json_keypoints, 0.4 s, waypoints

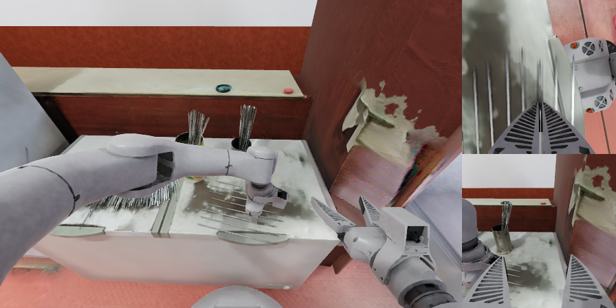R 351 -259 285, 93 1 -36, 1 -100 0, 119. L 440 -65 20, 0 -2 -100, -97 26 -1, 3. Base. Camera 60 25 715, 75 1 -67, 1 -100 0
{"right": {"points": [239.5, -259.6, 328.3, 350.9, -189.2, 285.2, 352.1, -328.2, 285.4]}, "left": {"points": [439.6, -63.1, 139.7, 429.2, -62.4, 19.6, 451.0, -68.2, 19.8]}, "base": [0.0, 0.0, 0.000]}

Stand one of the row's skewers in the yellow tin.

{"right": {"points": [239.6, -259.6, 328.4, 351.0, -189.2, 285.2, 352.2, -328.2, 285.4]}, "left": {"points": [491.9, -21.5, 270.0, 501.1, -55.9, 155.0, 520.8, -55.8, 158.3]}}
